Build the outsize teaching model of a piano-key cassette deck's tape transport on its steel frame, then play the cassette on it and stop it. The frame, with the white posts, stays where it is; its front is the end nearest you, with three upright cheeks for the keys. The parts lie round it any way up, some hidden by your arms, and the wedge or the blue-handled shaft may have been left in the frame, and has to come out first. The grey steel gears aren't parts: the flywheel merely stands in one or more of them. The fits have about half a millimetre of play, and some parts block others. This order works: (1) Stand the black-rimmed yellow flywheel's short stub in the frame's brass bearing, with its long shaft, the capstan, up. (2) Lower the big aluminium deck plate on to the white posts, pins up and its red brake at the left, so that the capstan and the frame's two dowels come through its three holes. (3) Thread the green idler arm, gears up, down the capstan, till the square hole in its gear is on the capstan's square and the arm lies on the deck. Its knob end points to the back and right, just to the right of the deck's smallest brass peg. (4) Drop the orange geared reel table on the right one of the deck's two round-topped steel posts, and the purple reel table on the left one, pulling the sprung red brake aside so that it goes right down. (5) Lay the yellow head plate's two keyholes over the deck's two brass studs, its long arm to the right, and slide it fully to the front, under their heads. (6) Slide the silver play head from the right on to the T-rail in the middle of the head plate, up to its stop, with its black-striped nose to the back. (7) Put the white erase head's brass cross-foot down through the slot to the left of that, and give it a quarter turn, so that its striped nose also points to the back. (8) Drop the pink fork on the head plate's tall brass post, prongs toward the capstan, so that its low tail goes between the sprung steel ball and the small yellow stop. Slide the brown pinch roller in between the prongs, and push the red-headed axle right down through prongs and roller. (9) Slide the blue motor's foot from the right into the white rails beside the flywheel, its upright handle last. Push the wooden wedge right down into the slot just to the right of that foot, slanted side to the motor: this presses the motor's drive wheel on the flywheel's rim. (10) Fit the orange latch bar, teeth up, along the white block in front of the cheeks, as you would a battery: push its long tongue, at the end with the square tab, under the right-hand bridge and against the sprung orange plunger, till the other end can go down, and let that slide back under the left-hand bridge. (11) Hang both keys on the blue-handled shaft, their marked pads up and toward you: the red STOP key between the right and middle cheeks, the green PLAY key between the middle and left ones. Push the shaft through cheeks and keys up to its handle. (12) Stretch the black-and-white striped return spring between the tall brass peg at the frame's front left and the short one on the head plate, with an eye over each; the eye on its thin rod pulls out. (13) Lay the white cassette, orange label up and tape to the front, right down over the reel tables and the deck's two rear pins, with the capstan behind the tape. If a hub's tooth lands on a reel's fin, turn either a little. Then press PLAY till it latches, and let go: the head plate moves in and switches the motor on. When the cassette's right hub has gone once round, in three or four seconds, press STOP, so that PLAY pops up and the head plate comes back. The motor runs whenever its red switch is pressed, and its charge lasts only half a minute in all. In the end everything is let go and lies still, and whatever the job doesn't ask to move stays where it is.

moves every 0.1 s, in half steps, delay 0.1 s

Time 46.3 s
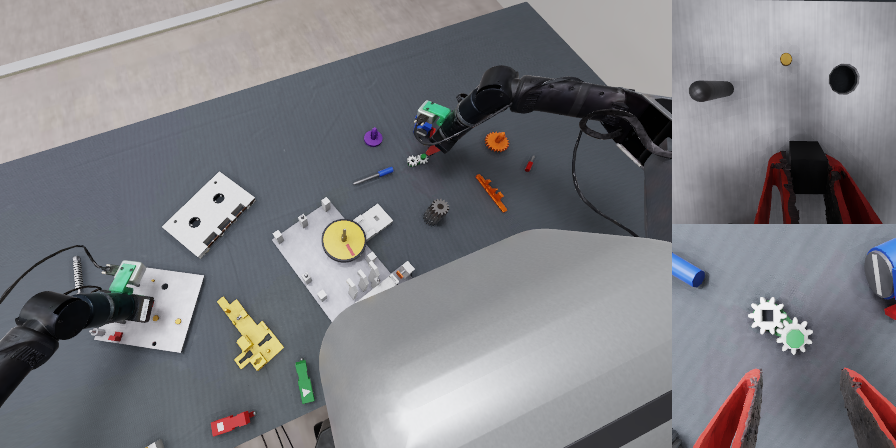C568 R562677376479596516560500580039 L395688280504597523599499486016

L602436547504524500490
L617436551504528500490
L625442554504530500490
L626448552504530500490
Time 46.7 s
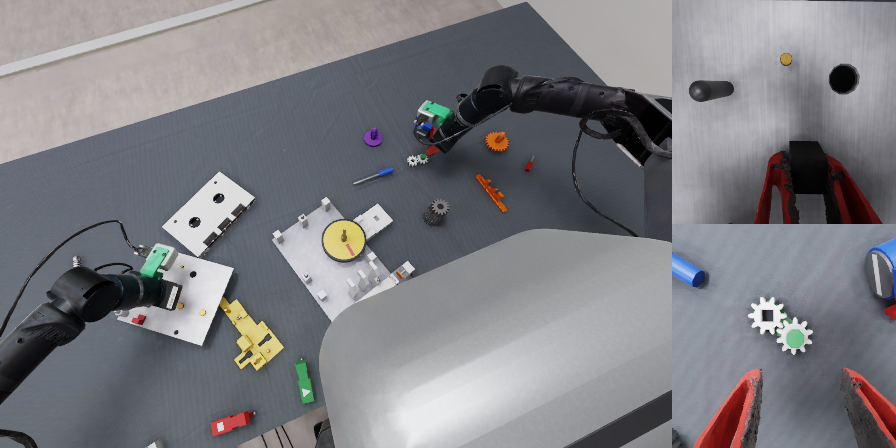C568 R562677376479596516560500580039 L415679287508597522596499471016

L626450551504530500490
L628450551504530500490
L630450552504530502490
L631450550502530501490
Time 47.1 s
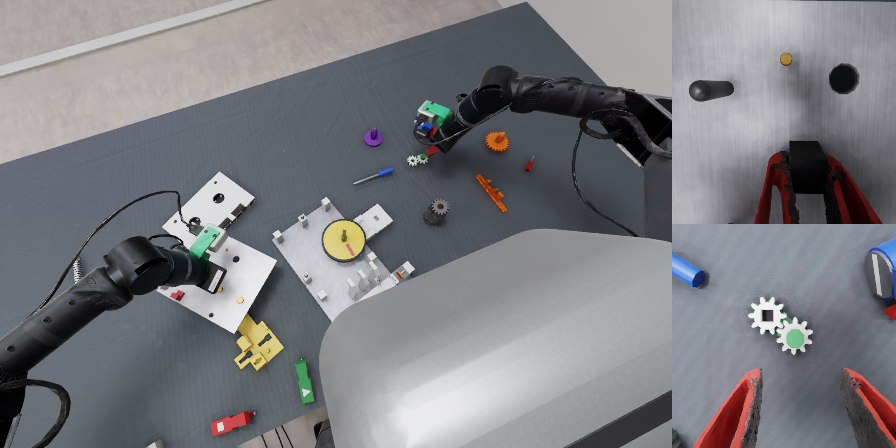C568 R562677376479596516560500580039 L439672295512597521589499454016

L633452549503532499490
L632452548503530499490
L630452548503530499490
L630452548504530502490
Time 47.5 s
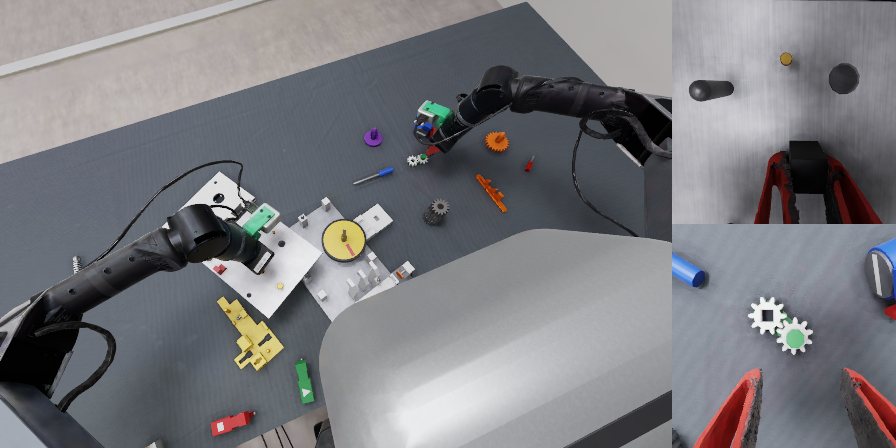C568 R562677376479596516560500580039 L464666304516597518578499438016

L620462546504528502490
L611470540502526501490
L589482531502522501490
L572490526502518501490
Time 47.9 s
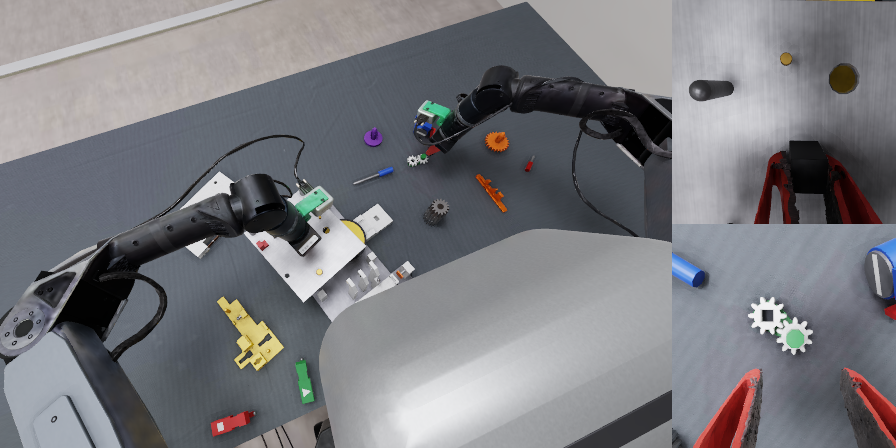C568 R562677376479596516560500580039 L486662311519597516567499425016

L539502516502510501490
L517512507
L501508503
L495498502
